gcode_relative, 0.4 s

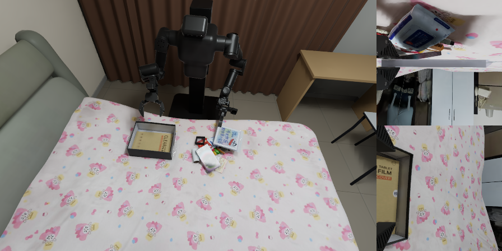R 474 -228 270, 78 13 -61, 16 -99 0, 108. L 311 232 96, 98 -14 -14, 14 5 99, 13. Camera 1249 140 1185, -64 -10 -76, -16 99 0

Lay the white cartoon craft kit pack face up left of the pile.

T2 G91 G1 X0.3 Y0.1 Z-0.3 A0.0 B0.0 C0.0 S0.0
